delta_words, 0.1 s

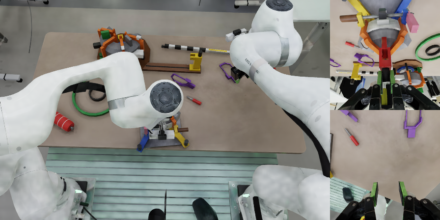R 301 828 537, 0 100 -1, 87 0 49, 40. L -5 805 422, -4 90 44, -100 0 -9, 17. Camera 1036, 1 90 44, 100 -1 0

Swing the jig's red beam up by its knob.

R right 0 tipaway 0 open 1 L left 1 up 7 away 10 tipnear 9 close 17
